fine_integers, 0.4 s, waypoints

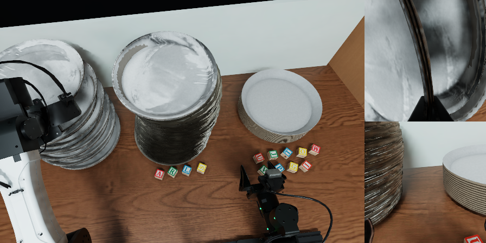R 243 -235 176, 99 6 -8, 6 -100 -6, 92. L 384 362 378, 58 29 -76, -68 -34 -64, 6. Camera 54 11 912, 46 -3 -89, -10 -99 -2
24264,-23515,17571,-22436,11,-20721,9240,38409,36156,37825,-21292,13170,-4832,624

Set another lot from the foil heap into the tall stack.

24264,-23515,17570,-22425,10,-20732,9240,36970,29630,44692,-19215,14673,-6438,0
